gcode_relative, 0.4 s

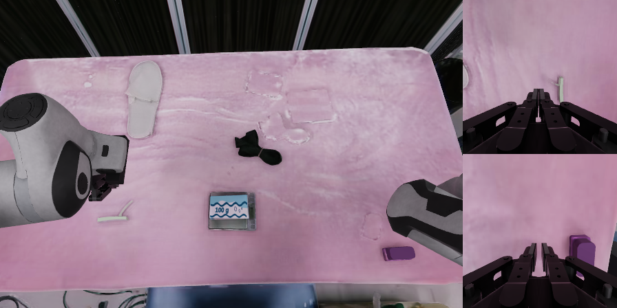R 369 -432 72, -1 -1 -100, -100 -6 1, 9. L 410 284 161, -1 0 -100, -100 -4 1, 1. Camera 216 -15 858, 37 4 -93, 5 -100 -2

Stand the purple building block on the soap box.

T1 G91 G1 X-51.1 Y8.2 Z13.5 A-0.2 B-0.2 C1.7 S63.6
T2 G91 G1 X0.0 Y0.0 Z0.0 A0.0 B0.0 C0.0 S0.8
